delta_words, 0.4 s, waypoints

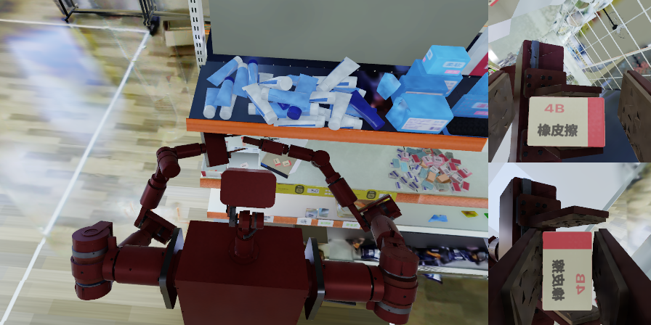R 28 844 665, -96 -1 28, 18 77 62, 21. L 1 857 665, 91 21 37, -19 -58 79, 48. Camera 1029, 2 83 55, 100 -2 0

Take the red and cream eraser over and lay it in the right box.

R right 6 up 11 near 1 tipright 1 close 12 L left 5 up 9 near 3 tipaway 0 close 1
